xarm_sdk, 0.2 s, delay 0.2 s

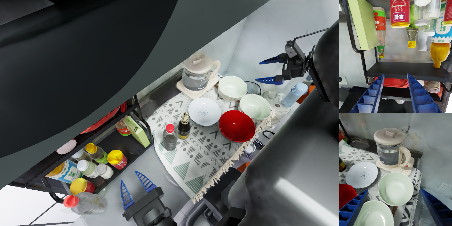R 250 -409 218, 77 32 -55, 39 -92 1, 102. L 284 279 208, 99 -12 -11, 12 99 -1, 45. Camera 130 255 771, 37 -35 -86, -68 -73 0
right.set_servo_cartesian([250.5, -408.8, 218.4, 179.0, -56.3, 24.0])
right.set_gripper_position(850)
left.set_servo_cartesian([284.3, 278.7, 208.3, -175.6, 83.6, 177.7])
left.set_gripper_position(375)

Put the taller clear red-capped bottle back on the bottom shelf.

left.set_servo_cartesian([287.2, 389.3, 213.1, -178.3, 86.2, 188.4])
left.set_gripper_position(380)
